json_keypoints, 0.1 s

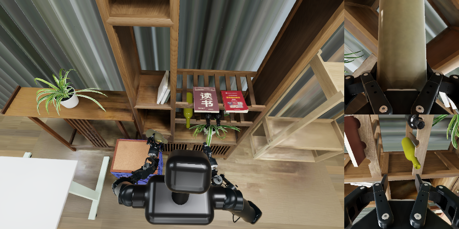R 376 -175 -292, 96 28 -9, -9 -1 -100, 56. L 466 163 -371, 99 -13 -9, 15 70 70, 75. Camera -111 30 897, 52 2 -85, 5 -100 0
{"right": {"points": [260.8, -208.4, -281.1, 379.1, -174.9, -253.7, 372.2, -175.5, -329.6]}, "left": {"points": [347.2, 177.9, -360.9, 472.9, 195.7, -338.3, 458.6, 129.5, -404.2]}}

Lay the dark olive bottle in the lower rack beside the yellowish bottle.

{"right": {"points": [243.9, -207.9, -277.1, 360.7, -169.0, -251.2, 353.4, -170.7, -326.7]}, "left": {"points": [347.0, 154.2, -350.5, 469.1, 147.6, -335.5, 459.9, 113.3, -378.1]}}
